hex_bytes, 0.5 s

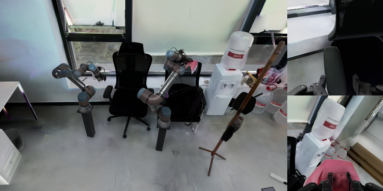R 560 1044 1697, 86 42 28, 49 -51 -71, 27. L -423 1429 1805, 23 89 39, 95 -13 -28, 54. Camera 1932, 4 68 74, 100 -5 0

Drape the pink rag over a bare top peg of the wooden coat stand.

809E209B75A06A97F3FF980080080080080080060E
